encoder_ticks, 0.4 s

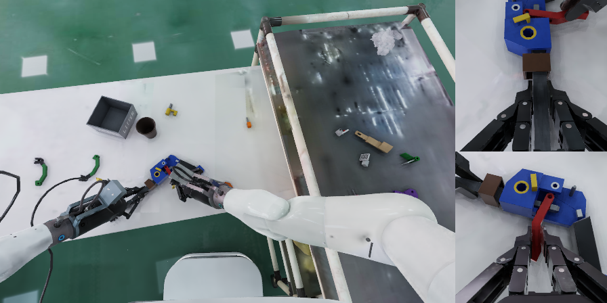R joints 59 -75 -100 69 158 -18 155, 297 137 29, 34 62 -71, 87 -49 -1, 11. L joints -23 48 29 -48 39 42 40, 255 248 18, 46 -49 -74, -73 -69 1, 16. Camera 138 0 809, 32 -6 -95, -2 -100 5
2721,1197,911,2836,3841,1842,3814,11,1788,2592,2383,1507,2494,2521,2505,16

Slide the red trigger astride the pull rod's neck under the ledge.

2736,1180,903,2814,3857,1848,3815,8,1788,2592,2383,1507,2494,2521,2505,7
